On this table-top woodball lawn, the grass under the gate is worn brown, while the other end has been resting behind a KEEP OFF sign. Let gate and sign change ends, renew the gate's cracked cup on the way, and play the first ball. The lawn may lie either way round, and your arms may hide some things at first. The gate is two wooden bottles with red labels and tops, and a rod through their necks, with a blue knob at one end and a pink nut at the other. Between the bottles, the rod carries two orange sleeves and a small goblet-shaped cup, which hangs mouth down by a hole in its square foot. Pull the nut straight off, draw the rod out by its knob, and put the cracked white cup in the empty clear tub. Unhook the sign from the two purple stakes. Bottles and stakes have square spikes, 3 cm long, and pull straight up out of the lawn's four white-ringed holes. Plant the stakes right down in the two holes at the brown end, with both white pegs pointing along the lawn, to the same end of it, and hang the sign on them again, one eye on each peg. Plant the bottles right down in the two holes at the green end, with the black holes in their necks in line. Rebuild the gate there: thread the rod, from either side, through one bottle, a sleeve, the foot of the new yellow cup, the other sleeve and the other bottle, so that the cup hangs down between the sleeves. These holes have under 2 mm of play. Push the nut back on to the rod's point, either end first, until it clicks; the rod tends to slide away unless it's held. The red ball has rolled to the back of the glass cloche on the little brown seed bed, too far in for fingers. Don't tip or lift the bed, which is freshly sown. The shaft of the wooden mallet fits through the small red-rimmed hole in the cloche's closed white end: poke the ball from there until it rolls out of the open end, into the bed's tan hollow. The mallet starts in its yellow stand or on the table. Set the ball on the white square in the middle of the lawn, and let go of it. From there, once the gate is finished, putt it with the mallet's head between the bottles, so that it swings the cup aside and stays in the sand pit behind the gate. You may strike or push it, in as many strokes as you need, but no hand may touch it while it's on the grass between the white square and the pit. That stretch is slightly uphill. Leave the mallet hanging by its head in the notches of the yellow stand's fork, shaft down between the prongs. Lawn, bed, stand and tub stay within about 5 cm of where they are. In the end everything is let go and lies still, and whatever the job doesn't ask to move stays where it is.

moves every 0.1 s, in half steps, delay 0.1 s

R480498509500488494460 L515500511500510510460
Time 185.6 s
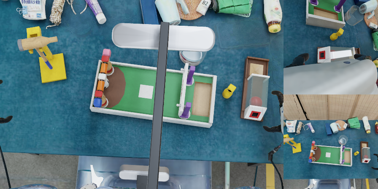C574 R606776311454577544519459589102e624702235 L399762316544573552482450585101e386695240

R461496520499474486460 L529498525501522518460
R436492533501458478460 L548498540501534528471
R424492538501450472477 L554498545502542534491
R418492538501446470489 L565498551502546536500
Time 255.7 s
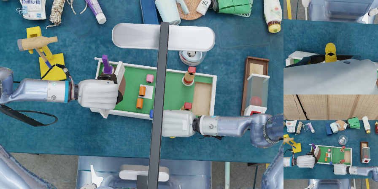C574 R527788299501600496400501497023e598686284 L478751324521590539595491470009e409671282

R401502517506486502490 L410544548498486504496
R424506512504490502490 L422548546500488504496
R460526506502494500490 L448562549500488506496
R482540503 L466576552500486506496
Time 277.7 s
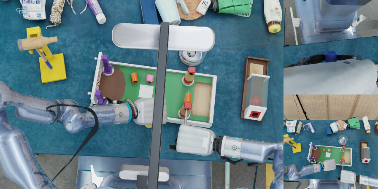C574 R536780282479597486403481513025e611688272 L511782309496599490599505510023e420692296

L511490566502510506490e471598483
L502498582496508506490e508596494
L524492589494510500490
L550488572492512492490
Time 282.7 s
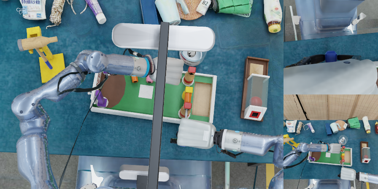C574 R537780287479597486403481513025e609688273 L520784344491599511599511488040e432719297

L451568512512502509500
L472556509508502506500
L482552509
L494538504
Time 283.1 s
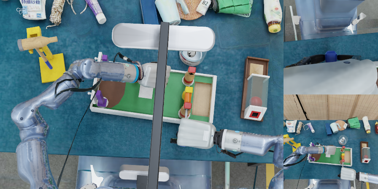C574 R537780287479597486403481513025e609688273 L511797347485597520598518487040e431726293

L498526502
L502512502
L504502500
L504498500
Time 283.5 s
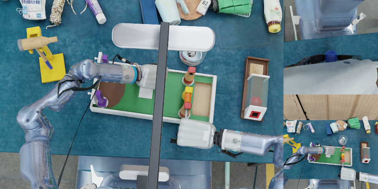C574 R537780287479597486403481513025e609688273 L510802348485597519598518488040e433729292

L504498498
L504498498
hold
hold
hold
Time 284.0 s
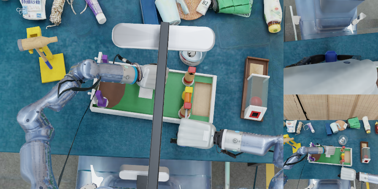C574 R537780287479597486403481513025e609688273 L510802347485597520598517487040e433729292

L500500500500500500460
L500500500500500500460
L500500500500500500481
L500500500500500500480
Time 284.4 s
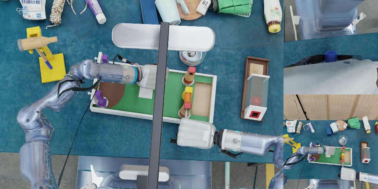C574 R537780287479597486403481513025e609688273 L510802347485597520598518487025e433728292

L500500500500500500480
L500476502
L500452502
L500448500
L500460492
L500488464
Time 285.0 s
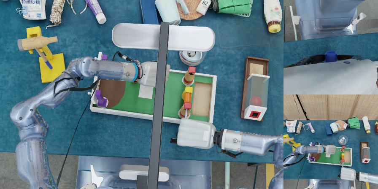C574 R537780287479597486403481513025e609688273 L511794346486597519598517487025e429724293

L501510442
L503522434
L503518444
L500524468
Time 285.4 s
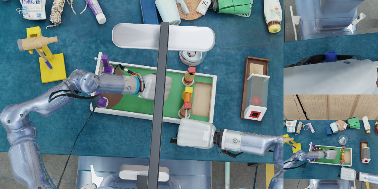C574 R537780287479597486403481513025e609688273 L512795335486597518598517487025e424724291

L497532486
L498528498
L500524498
L500512500
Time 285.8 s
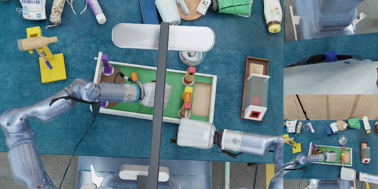C574 R537780287479597486403481513025e609688273 L512800332485597520598518487025e423726289

hold
hold
hold
L500500500500502500528
L500500500500502500528
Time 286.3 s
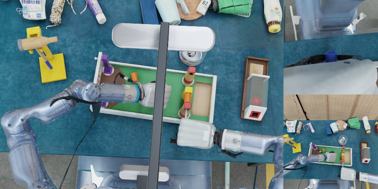C574 R537780287479597486403481513025e609688273 L512801332485597520598518487025e423728289

L500500500500500500520
L502500500500500500505
hold
hold
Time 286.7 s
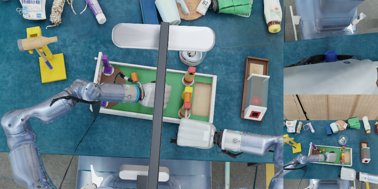C574 R537780287479597486403481513025e609688273 L512801332485597520598517487040e423727289

hold
L504478496
L506458492
L498456506502498500496
L489468515502494500500
L470482540502480500500
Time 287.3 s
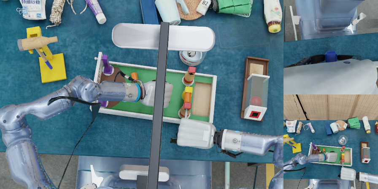C574 R537780287479597486403481513025e609688273 L513795331486597518598517488040e421722291

L455492558502470502500
L443500569504468502500
L443504565504470502500
L454506548502476500500
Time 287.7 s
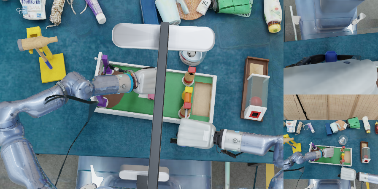C574 R537780287479597486403481513025e609688273 L504793341482597515598517508040e418718291

L466502536502486502500
L483500515500492500500
L492500506
hold
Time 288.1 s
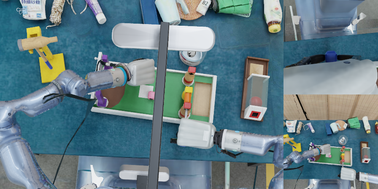C574 R537780287479597486403481513025e609688273 L499794347481597513597517518040e417716291

hold
hold
L494524504
L488546507
L490548498
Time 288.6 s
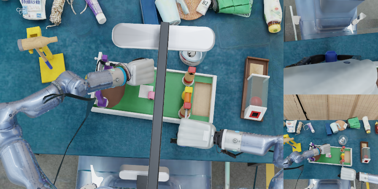C574 R537780287479597486403481513025e609688273 L498796349480597516597517517040e418719290

L496534498
L500516500
L500506498
hold
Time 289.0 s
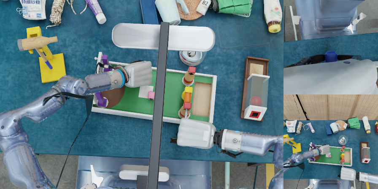C574 R537780287479597486403481513025e609688273 L496802349480597514597517518040e419726287

hold
hold
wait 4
L502502498500500502460
L502502498500500502460
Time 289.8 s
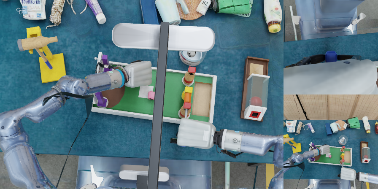C574 R537780287479597486403481513025e609688273 L497803349480597514597517518030e419726287

L500496504502500500485
L498496504502500500485
L498496504502500500485
L500472504
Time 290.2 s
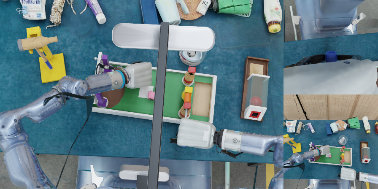C574 R537780287479597486403481513025e609688273 L497803348480597514597518518020e419725288

L500448504
L510436510504502500490
L520442505504506498490
L554440495504514494490
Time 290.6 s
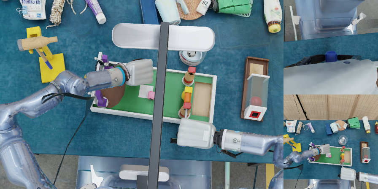C574 R537780287479597486403481513025e609688273 L498795348481597513597517517020e418718290

L578434488501518488490
L597422479501522486490
L599418471499524484490
L611428473501524486490
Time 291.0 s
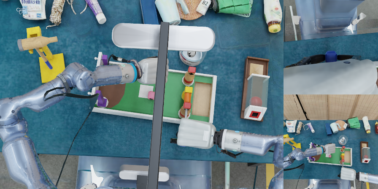C574 R537780287479597486403481513025e609688273 L513782344489598516599510504020e422716294

L619446476501520486490
L613472482503518488490
L602488489502514490490
L572510493500508494490
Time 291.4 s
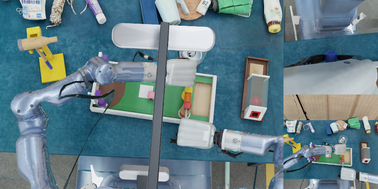C574 R537780287479597486403481513025e609688273 L535773341500598518599502490020e434718298

L548520494
L520532499
L510532502
L502518502
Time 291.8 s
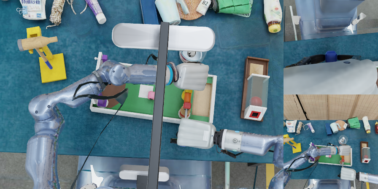C574 R537780287479597486403481513025e609688273 L543779339502598518599500487020e442723297

hold
L502494504
L502494506
L502494506
L502494504
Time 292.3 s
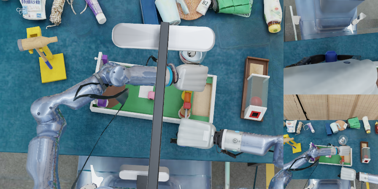C574 R537780287479597486403481513025e609688273 L543781339502598518599500487020e443724297

L502494502
L502494502
L502494502
L502494504
L500496504
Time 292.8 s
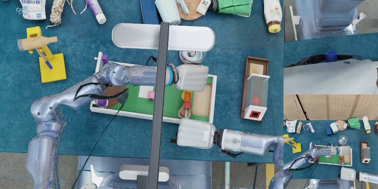C574 R537780287479597486403481513025e609688273 L543781339502598517599500487020e443724297

L500496504
L500496504
L502494504
L502494504
L500496504
L500496504
L500496504
L502494502498498500490
L502496500496496500490
L500496496
L500496490
R500500508 L498496490
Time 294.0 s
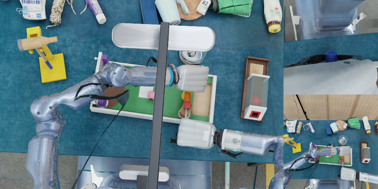C574 R537780287479597486403481513025e609688274 L543781338502599515599500489020e442724297

R503500516 L498498494
R503500518 L498498496
R503500512 L500496496
R501500512
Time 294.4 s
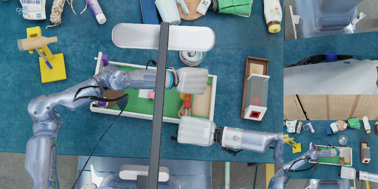C574 R537780289479597486403481513025e609687274 L543781336502599515599500489020e441723297

R501500514 L500498504
R501500518 L500498504
R503500518
R503500512
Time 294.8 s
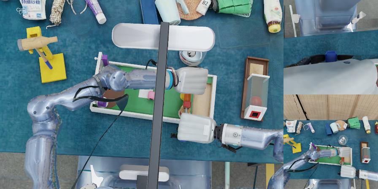C574 R537780291478597485403480513025e608687275 L542781336502599516599500489020e441723297

R502500506
hold
hold
hold
R497500488 L503498514504502498490
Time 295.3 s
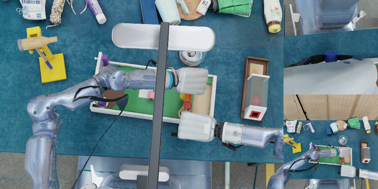C574 R538780292479597486403481513025e608687275 L543780336502599516599500489020e441723297

R497500476 L503498530506504498490
R497500470 L503500520
R497500474
R499500484
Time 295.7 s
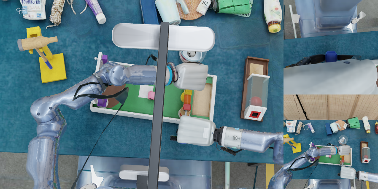C574 R537780289479597486403480513025e609688274 L543780340503598518599499487020e442725296

R500500492
hold
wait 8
L498504496498496500490
L498508490494490502490
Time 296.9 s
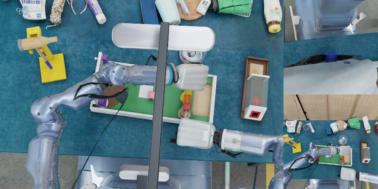C574 R537780287479597486403481513025e609688274 L543780339503598518599499488020e442725296

L496506490498494502490
L494500494
R502500508 L494500490
R503500516 L496502490
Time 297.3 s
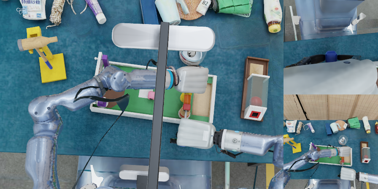C574 R537780287479597486403481513025e609688274 L543781337502599516600499491020e441724297

R503500520 L498502492
R499500512 L496502496
R499500512 L496502498
R499500516
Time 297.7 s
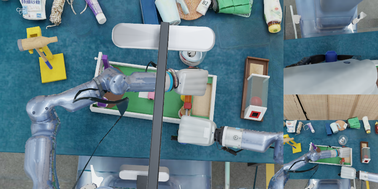C574 R538780289479597485403481513025e609687274 L543781335502599516600499491020e440723297

R501500520
R501500518
R501500512
R498500506
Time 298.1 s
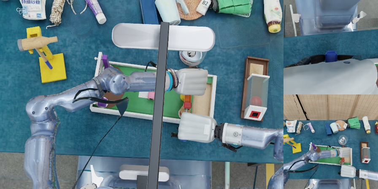C574 R538780292479597485403481513025e608687275 L543781336502599516600499491020e440723297

R500500506
R500500506
R500500506
R498500506
R498500506
R500500504
R500500504
R500500504
R500500504
R500500504
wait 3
R498500490 L503498516502504500490
R495500476 L506494532504510500490
R494500466 L505494524
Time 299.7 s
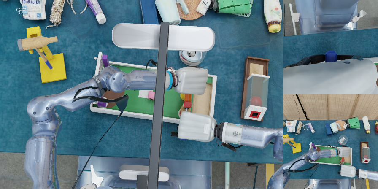C574 R538780292479597487403481513026e608687275 L543781338502598518599500488020e441724297

R496500468 L504496508
R499500476 L504494502
R499500484 L502492506
R499500488 L502492506
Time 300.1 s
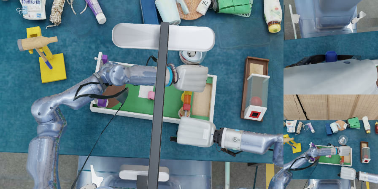C574 R537780289479597487403480513026e609688274 L543781339502598517599500486020e443725296

R500502490 L502494508
R500502490 L502494508
R500500490 L502494508
R500500490 L502492506
R500500490 L502492506
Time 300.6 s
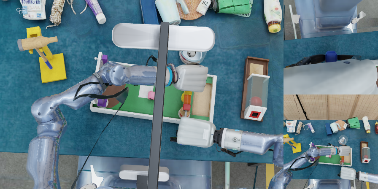C574 R537780288479597487403481513026e609687274 L543781339502598517599500486020e443725296

R500500490 L502492506
R500502490 L502494506
R500502492 L502494508
R500502494 L502494508
R500502494 L502492508
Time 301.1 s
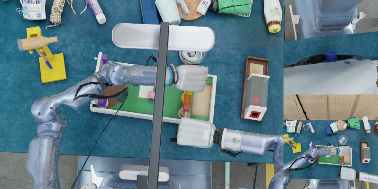C574 R537780288479597487403480513026e609687273 L543781339502598517599500486020e443725296

R500500494 L504492506
R500500494 L502492506
R500502496 L502492506
L502492506
L502494508
